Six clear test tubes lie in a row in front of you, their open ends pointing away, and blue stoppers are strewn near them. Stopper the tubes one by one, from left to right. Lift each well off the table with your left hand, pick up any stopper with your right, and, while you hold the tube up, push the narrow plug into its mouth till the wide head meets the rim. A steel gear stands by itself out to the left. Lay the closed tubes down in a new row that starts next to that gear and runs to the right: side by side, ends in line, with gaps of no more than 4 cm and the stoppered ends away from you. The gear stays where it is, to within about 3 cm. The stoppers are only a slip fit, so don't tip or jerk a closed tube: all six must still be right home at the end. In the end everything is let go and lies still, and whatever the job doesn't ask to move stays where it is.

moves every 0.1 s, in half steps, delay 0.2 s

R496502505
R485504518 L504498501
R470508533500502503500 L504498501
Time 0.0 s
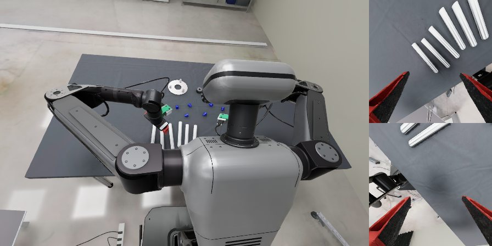C558 R581675339496600493548508587098 L490679345507599512577502437099

R454514550501504506500 L504498501
R439518564502506507500
R430524575502506507500
R423528584502504507500
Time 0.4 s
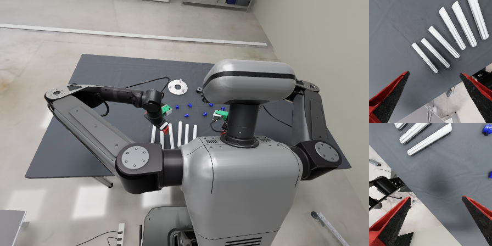C558 R574677346494600493549509587098 L490679345507599512577502437099

R421534593502506507500
R421538598502506507500
R423542600503506505500
R427544601506506505500
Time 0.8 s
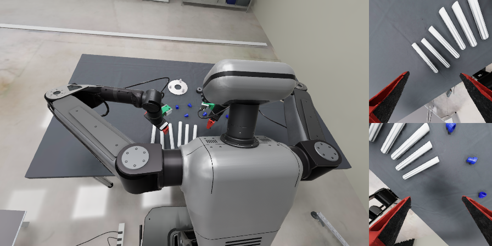C558 R560683364489599494551511585098 L490679345507599512577502437099

R432546597507506504500
R441548594507506501500
R449548587507504501500
R456546578507504501500
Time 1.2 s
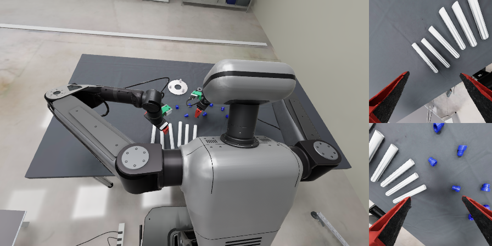C558 R548691385486599499554508584098 L490679345507599512577502437099

R468542570507504498500
R476538561507504498500
R479534550507502498500
R485528540
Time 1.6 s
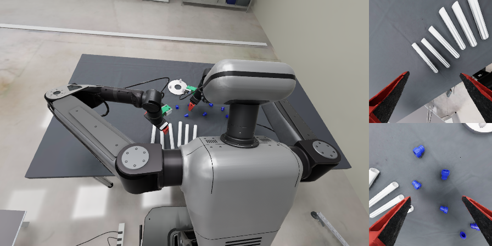C558 R541700401487599504556504583098 L490679345507599512577502437099

R490522528503502497500
R494512516
R495506506
R499502504
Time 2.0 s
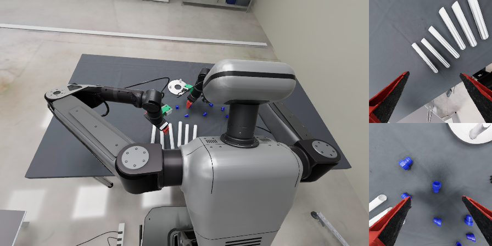C558 R539705408488599507557501582098 L490679345507599512577502437099

R502500504
R503500505
R503500505
R503500505
R503500505
R503500505
R502500504
hold
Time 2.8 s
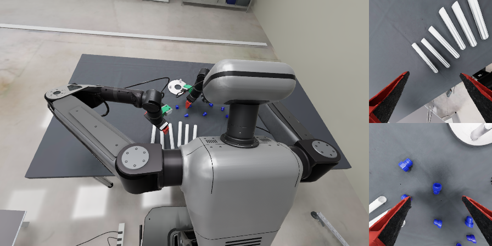C558 R538705408488599507557501582098 L490679345507599512577502437099

hold
L498510506498492499500
L495538525493468499500
L488574542486440499500
L483604546482426500500
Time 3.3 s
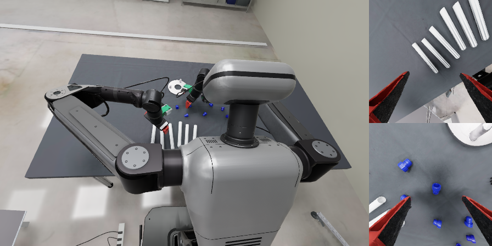C558 R538705408489599507557501582098 L489681346506599512581502441099

L473618535482424503500
L472610521483436504500
L481576507488460505500
L493534502495484503500
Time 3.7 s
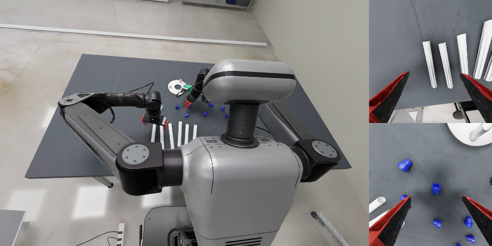C558 R538705409489599507557501582098 L485700354501600503599499488099

L501508498
hold
hold
hold
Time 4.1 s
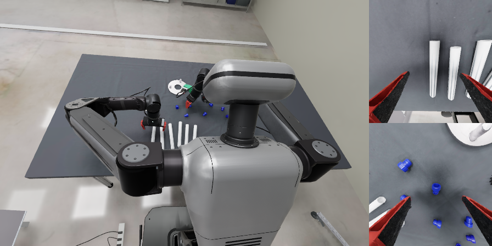C558 R538705409489599507557501582098 L483707355499600499600501500099

hold
R497504503503502503460 L499504502500498500460
R495508506505506504460 L499508502500500500460
R495512503503506505460 L500510500500500500460
R493514502502506504478 L500512500500500500471
R494510501500504503491 L500508500500500500483
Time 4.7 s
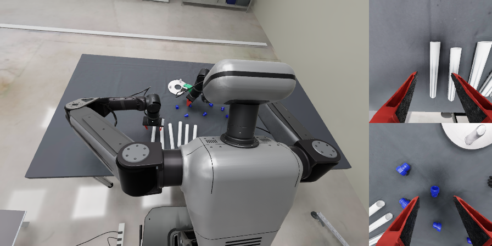C558 R537706410487599510559500581059 L483707355499600499600501501058

R494510501500504503500 L501506498500500500494
R496508502502504504500 L503508500
R496508502503504503500 L503508500
R498510499 L501508498
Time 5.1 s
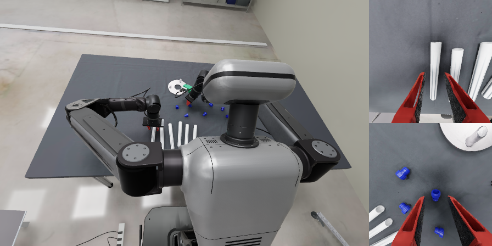C558 R536708411484598512561500579044 L483709355499600500600501501036

R497510497 L500508500
R497510497 L500510500
R497508497 L503510500
R498508499 L501508498
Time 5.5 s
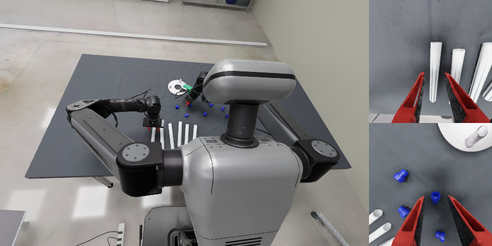C558 R536709411484598513562500578044 L483710355499600500600501501035

R498508499 L501508498
R497508497 L500508500
R494508498 L500508500
R494508498 L503508500
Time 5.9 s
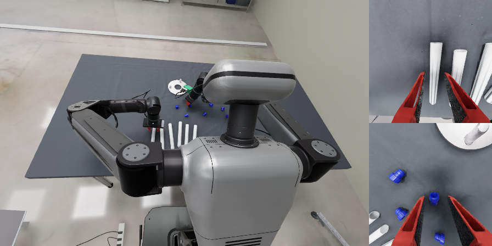C558 R536710412484598513563500578044 L483711355499600500600501501035

R495508496 L503508500
R497508497 L503508500
R497510497 L501508498
R496508499 L501508498
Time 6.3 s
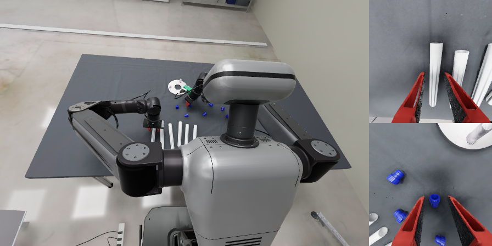C558 R536712412484598513563500578044 L483712355499600500600501501035

R495506496 L501506498
R495502496
R497502497
R497500497
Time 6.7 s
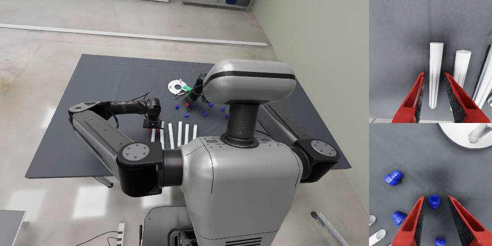C558 R536713412484598513563500578044 L483713355499600500600501501035

R497500497
R497500497
R497500497
R497500497
R498500496
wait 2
R498508496499498502500 L500506500
R497516495500494500500 L500512500
R497514495 L501512498
R498510496 L501508498
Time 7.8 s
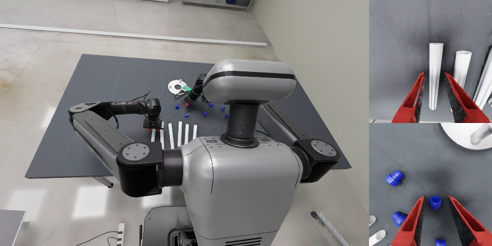C558 R535713412484598513562500579044 L483714355499600500600501501035

R498504499499500502460 L500504500498500499465
R497502500500500500460 L500502500498500499465
R500500500500500500472 L496502499500500500480
R498500499500500500482 L496502499500500500483
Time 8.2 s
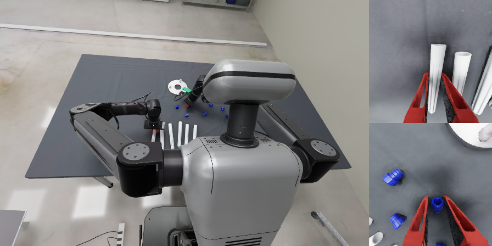C558 R535715411483598513561500579024 L484716355501600500600499500019

R500500497500500500482 L496502499499498502483
R501500498500500500482 L497502497499498502483
R500488500 L497490497
R500476500 L496478499
R500468500 L496470499
